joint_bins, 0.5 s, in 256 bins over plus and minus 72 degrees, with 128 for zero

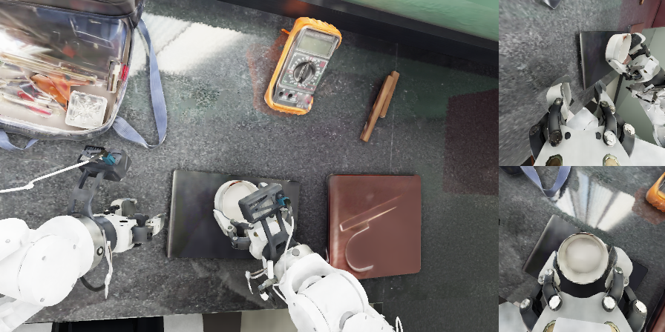R joints -59 -46 49 -130 -52 28 72, 404 -101 61, 59 32 -74, 49 -87 0, 87. L joints 8 -31 4 -115 -46 20 -27, 370 63 73, 17 -71 -68, -7 -70 71, 40. Camera 438 245 840, 3 -42 -91, 6 -90 42

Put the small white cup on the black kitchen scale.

127 126 123 132 126 128 122 129 128 128 128 128 128 128 128 83
